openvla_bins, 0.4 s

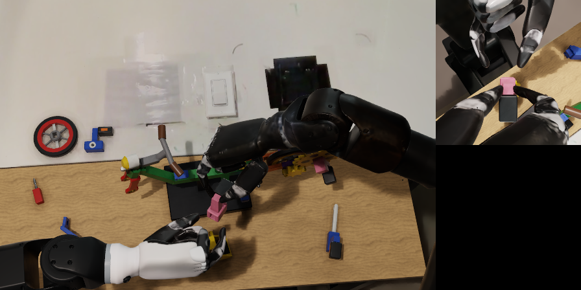R -3 83 838, -25 82 51, -86 -43 27, 11, tips 14 92 167, 13 123 187, 6 91 124, -8 97 116, -31 110 118. L -15 124 841, 50 -56 66, 86 43 -29, 38, tips -12 93 164, -12 152 170, -3 110 116, 11 112 111, 35 114 109. Camera 1118, 0 -35 -94

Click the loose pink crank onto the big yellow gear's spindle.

128 128 128 128 128 128 0 128 128 128 128 128 128 128 128 128 128 128 128 128 128 128 132 122 133 128 128 129 121 128 128 128 128 128 128 128 128 128 128 128 128 128 128 128
